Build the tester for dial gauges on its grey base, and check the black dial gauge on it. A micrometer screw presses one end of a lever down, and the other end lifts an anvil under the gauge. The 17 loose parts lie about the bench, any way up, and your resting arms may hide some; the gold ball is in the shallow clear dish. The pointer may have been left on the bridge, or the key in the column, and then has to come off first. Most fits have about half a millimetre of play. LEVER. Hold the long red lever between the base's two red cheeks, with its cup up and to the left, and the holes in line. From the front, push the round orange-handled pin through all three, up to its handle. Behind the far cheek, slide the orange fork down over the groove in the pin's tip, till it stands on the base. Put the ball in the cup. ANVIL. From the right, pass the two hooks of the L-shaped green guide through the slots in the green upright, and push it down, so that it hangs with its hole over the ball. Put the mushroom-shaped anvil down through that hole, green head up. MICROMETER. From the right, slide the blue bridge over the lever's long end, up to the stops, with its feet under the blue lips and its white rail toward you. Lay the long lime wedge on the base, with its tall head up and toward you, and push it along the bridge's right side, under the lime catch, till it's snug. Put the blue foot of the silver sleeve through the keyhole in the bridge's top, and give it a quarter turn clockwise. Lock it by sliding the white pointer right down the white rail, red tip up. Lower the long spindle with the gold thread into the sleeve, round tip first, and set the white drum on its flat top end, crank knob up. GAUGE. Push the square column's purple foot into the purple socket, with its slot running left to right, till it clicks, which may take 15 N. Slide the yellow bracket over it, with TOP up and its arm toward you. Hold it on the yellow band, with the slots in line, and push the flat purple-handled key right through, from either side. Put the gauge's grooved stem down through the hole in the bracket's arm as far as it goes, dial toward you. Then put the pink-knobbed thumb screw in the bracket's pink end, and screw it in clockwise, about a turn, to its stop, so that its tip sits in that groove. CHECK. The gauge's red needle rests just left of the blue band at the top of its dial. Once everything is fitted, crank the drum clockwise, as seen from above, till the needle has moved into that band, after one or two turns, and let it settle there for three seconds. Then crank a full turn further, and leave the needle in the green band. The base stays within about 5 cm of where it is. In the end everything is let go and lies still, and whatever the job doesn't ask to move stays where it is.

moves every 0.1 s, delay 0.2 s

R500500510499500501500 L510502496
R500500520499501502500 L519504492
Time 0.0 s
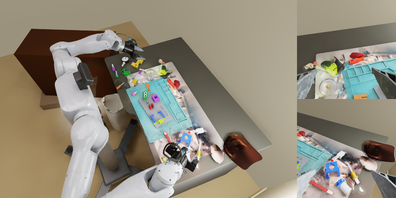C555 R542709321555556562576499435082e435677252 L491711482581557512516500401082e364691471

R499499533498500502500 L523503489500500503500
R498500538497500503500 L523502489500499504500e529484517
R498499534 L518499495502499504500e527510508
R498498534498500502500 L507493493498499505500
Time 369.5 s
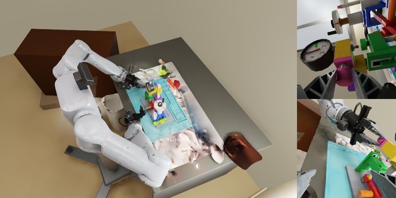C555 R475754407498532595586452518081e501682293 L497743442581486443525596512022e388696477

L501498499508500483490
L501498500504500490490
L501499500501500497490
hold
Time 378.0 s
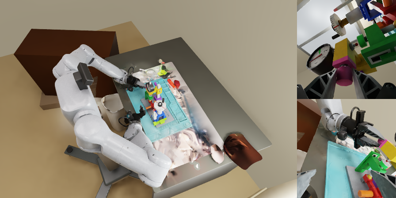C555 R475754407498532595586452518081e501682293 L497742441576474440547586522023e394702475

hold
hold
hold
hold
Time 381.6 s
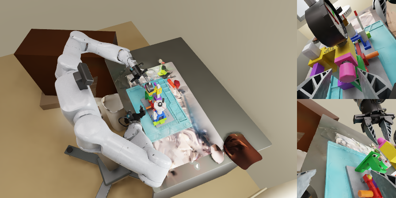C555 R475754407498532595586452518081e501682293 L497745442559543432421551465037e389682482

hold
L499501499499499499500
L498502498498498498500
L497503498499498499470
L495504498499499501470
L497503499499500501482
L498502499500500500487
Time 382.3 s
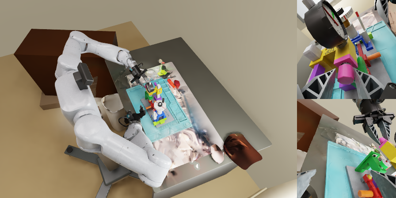C555 R475754407498532595586452518081e501682293 L497745441561541432423552463024e388682482

L498502499500500500487
L498502499499500501487
L499501500504499494490
L500500500508499486490
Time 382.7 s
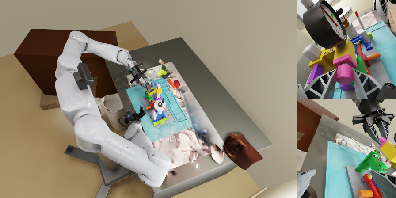C555 R475754407498532595586452518081e501682293 L497745441561541432423552463022e388682481

L499501499509500484490
L499501500508500484490
L500501500508500483490
L500501500508500483490
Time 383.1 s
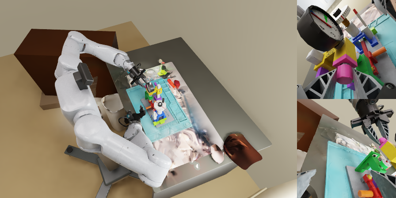C555 R475754407498532595586452518081e501682293 L497745441569535436435570469022e385682481

L499500500508499484490
L499500500508499484490
L499501500508500483490
L500500500508500483490
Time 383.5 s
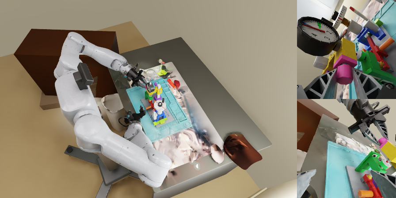C555 R475754407498532595586452518081e501682293 L498744441576524440456587479022e384683480

L501500500508499483490
L501500500508499483490
L501499500508500483490
L500500500500500500490
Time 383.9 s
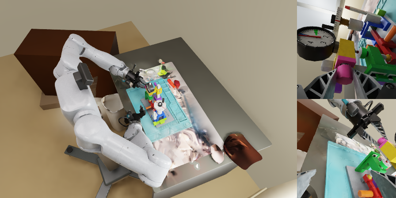C555 R475754407498532595586452518081e501682293 L497744441581511442480597490022e384686480

L500500500500500500490
L500498500504501496490
hold
hold
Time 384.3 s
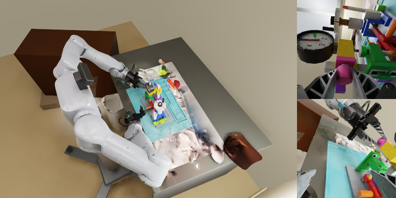C555 R475754407498532595586452518081e501682293 L497743441582507443488599494021e384687480

hold
R506491500497500500463 L501500500500500499516
R512482500494501500463 L500500500500500499516
R521472501489501499463 L491499506499500500512
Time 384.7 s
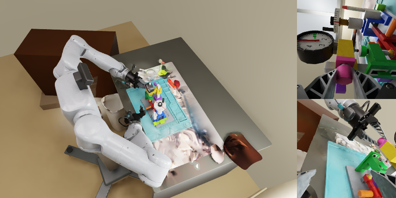C555 R475754407498533594586453519075e501680292 L497743441582506442489599495022e384688480

R525469502484501499482 L481499512
R528466504483502498492 L476496516495496500524
R527467504484501498500 L476492515490493500524
R526469504484501498500 L482491508486491500530
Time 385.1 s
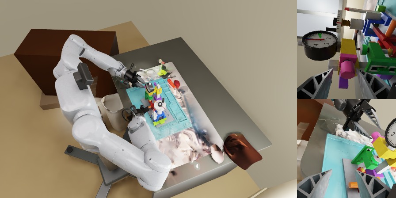C555 R482747406498552585587459526033e500670288 L494742444582504443490599493040e382686480

R527471504483501498500 L488491504484490500519
R525473504483500498500 L491492500483491500517
R527474505483501498500 L492492500484491500509
R526477504482501498500 L492491501484490499505
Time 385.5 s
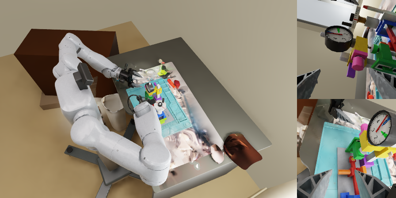C555 R491737406499573569588469535033e501658291 L488737448589493454493596472075e377683479

R526478504482500498500 L491491500484490499500
R526479504482500498500 L491492500484490500500
R526480505482501498500 L492491500483491500500
R525482504482501498500 L492491500483491499500
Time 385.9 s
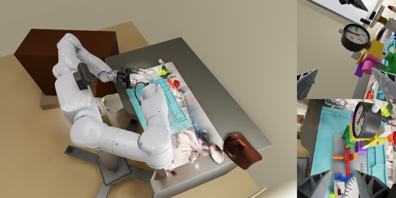C555 R501730405499589546589480541033e502646302 L486733449594482471501587450082e375683479

R525484504482501499500 L492491500484490499500
R517491503489501499500 L494495499491494500500
R515493503490501498500e490479531 L495495499492496500500
R514495499488501499500e487478535 L494493503490494500500
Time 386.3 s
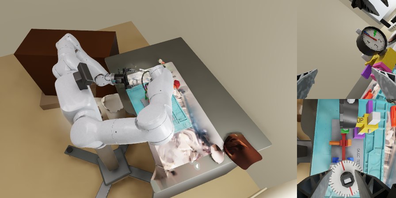C555 R510723406499597524590490543033e501636317 L483729449596477488509573433082e374683478

R518492502488500498500 L494493500490494500500
R511495501493500499500 L496497499494496500500
R508501502496500499500 L498500499
R507504500496500500500
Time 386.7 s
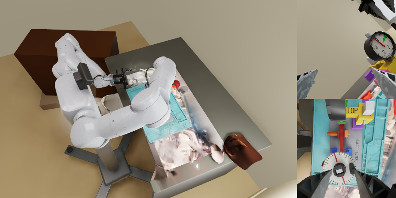C555 R515721406499600509590497543033e498630329 L482726450597475498515565425082e373683478

R507506500496500500500e495496515
R505506500e494495513
R505504500497500499500
R506502500497500499500
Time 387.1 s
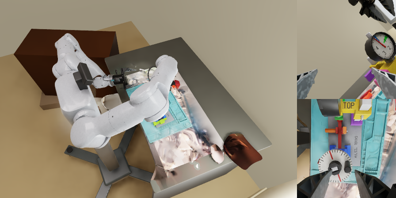C555 R517723406499600504590499543033e496629334 L482726450597475499515564425082e373683478

R505503500
R504504499498501500500
R502503499
hold
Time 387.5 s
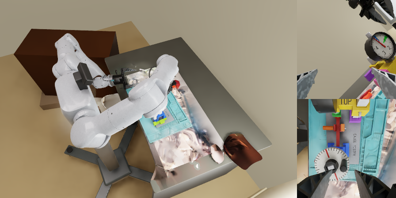C555 R519724406500600501590499543033e495628337 L481726450597476499515564425082e373683478

hold
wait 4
R500506500
R499512499
R499515499
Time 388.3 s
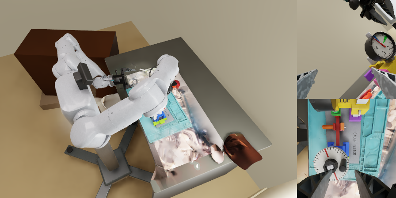C555 R519724406500600500590500543033e496629338 L481726450597476499515564425082e373683478

R498515499
R499513499
R498511499
R499506499500500500476e498499504
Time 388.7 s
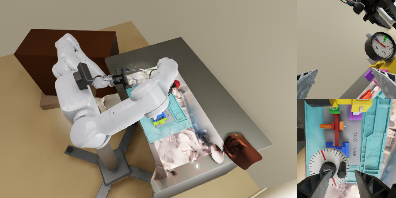C555 R519730406500600500590500543033e497631339 L481726450597476499515564425082e373683478

R499502500500500500476e497497503
R500499500500499499486
hold
hold
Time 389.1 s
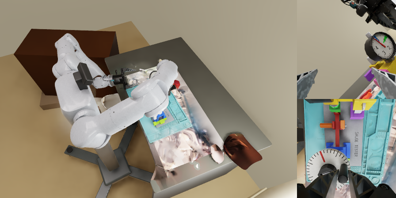C555 R519732405500600500591500542013e497632340 L481726450597476499515564425082e373683478

hold
R503500497500500500505
R506500493
R507500489
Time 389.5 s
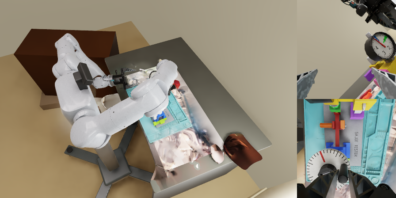C555 R519732405500600500590500543013e497632339 L481726450597476499515564425082e373683478

R505500488
R502500488
R500500487
R498500488
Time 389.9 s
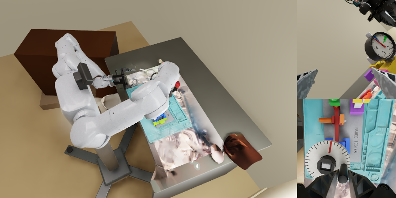C555 R521732401500600500590500543013e497631337 L481726450597476499515564425082e373683478

R497501488
R494501489
R492500489
R490500492
